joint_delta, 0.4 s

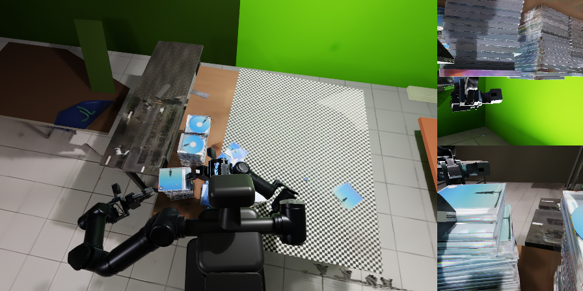R joints -26 -14 51 -103 -130 33 -50, 305 191 193, -1 87 -50, 0 -50 -87, 0. L joints 49 55 35 -91 97 68 -62, 237 380 184, 50 -87 0, 0 0 100, 24. Camera -170 34 1365, 49 0 -87, -2 -100 -1

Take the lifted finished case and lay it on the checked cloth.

R472485526484476467501500 L500500500500500500500501
